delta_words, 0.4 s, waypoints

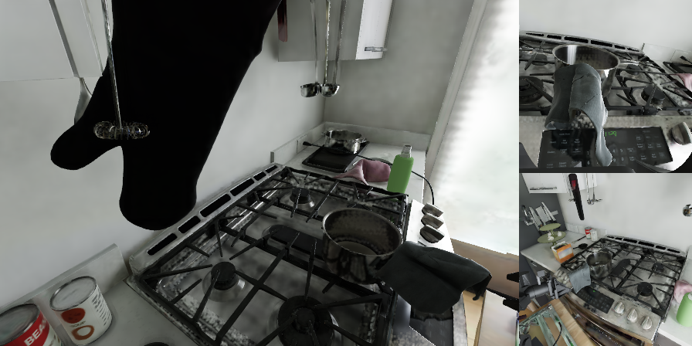R 450 384 286, -66 23 71, 68 -21 70, 57. Camera 508, -1 43 90, 100 2 0

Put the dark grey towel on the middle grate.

R left 4 down 22 tipaway 5 cw 2 tipleft 1 open 1
